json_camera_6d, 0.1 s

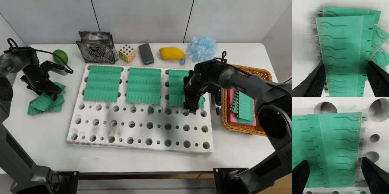R 165 4 750, -8 36 93, -7 93 -36, 79. L -411 -10 784, -10 55 83, 94 32 -10, 60. Camera 730, 0 -45 -89
{"right": {"position": [0.165, 0.004, 0.750], "rotation": [0.994, 0.095, 0.046, -0.072, 0.928, -0.364], "gripper": 0.079}, "left": {"position": [-0.411, -0.010, 0.784], "rotation": [0.322, -0.770, 0.551, 0.942, 0.320, -0.102], "gripper": 0.060}}

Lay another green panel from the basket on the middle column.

{"right": {"position": [0.188, -0.009, 0.712], "rotation": [0.995, -0.041, 0.095, 0.074, 0.925, -0.372], "gripper": 0.080}, "left": {"position": [-0.393, -0.019, 0.754], "rotation": [0.164, -0.824, 0.542, 0.983, 0.180, -0.023], "gripper": 0.055}}
